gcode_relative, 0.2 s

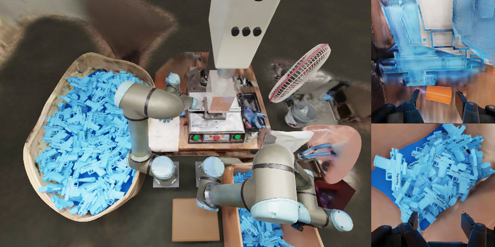R -244 -601 33, 0 0 -100, 75 -66 0, 67. L 573 82 26, 21 0 -98, 3 100 0, 55. Camera -191 32 1082, 46 -2 -89, -1 -100 2

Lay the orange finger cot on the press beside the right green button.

T2 G91 G1 X0.7 Y-0.1 Z-3.7 A0.0 B0.0 C0.0 S54.3
